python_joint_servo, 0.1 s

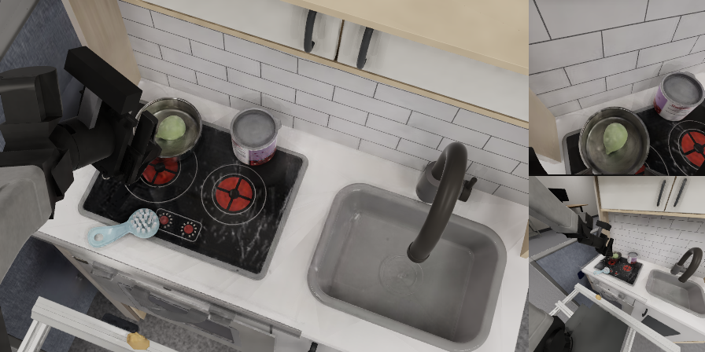R joints 25 100 56 -3 35 30, 408 101 71, 76 -29 -59, -34 -94 1, 54. Camera 109 -189 842, 37 14 -92, 35 -94 0
arm.servo_j([0.435, 1.741, 0.982, -0.046, 0.616, 0.524])
arm.gripper.move(0.054)

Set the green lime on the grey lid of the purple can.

arm.servo_j([0.413, 1.767, 1.015, -0.050, 0.600, 0.508])
